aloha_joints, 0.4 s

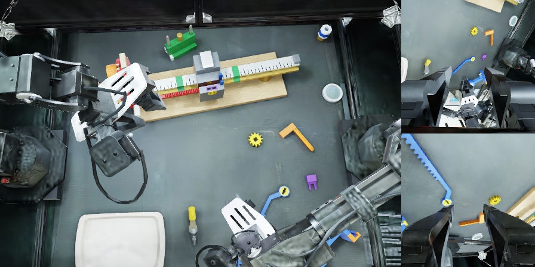R joints 31 20 -4 -18 88 -2, -146 -100 138, 37 -6 -93, 74 62 26, 37. L joints -1 -16 1 4 73 65, 16 94 351, 5 -51 -86, 38 -78 49, 43. Camera -171 13 885, 27 -1 -96, -3 -100 0
[-0.013, -0.277, 0.025, 0.073, 1.267, 1.131, 0.67, 0.535, 0.344, -0.071, -0.307, 1.541, -0.040, 0.58]

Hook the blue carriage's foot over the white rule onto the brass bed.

[-0.013, -0.277, 0.025, 0.073, 1.267, 1.131, 0.68, 0.635, 0.367, 0.008, -0.196, 1.550, 0.018, 0.59]
